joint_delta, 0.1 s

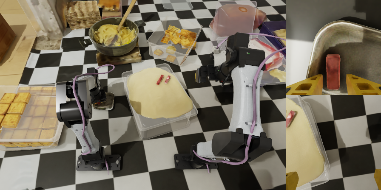R joints -12 77 96 -83 -5 -11, 276 -270 307, 46 0 -89, 1 -100 1, 94. L joints 7 103 60 -37 -2 -8, 338 274 21, 16 5 -99, 25 -97 0, 28. Camera -171 39 842, 56 -2 -83, -2 -100 2

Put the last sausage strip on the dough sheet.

R500500500500500500501 L501509492527503511501
